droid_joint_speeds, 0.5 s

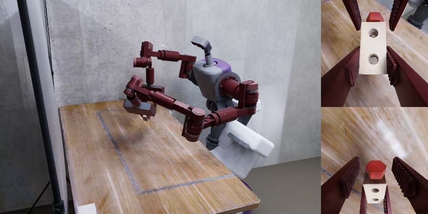R joints 28 100 10 -61 95 103 -156, 437 41 146, 0 0 -100, -74 68 0, 46. L joints -16 75 -16 -64 -128 94 76, 476 83 138, -47 -55 -69, -76 65 -1, 29. Camera 967 1679 804, -32 -88 -34, -94 34 0

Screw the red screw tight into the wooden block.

[0.04, -0.12, 0.02, -0.25, -0.04, -0.14, -0.01, 0.50, 0.06, 0.00, -0.06, 0.12, -0.13, 0.05, 0.08, 1.00]
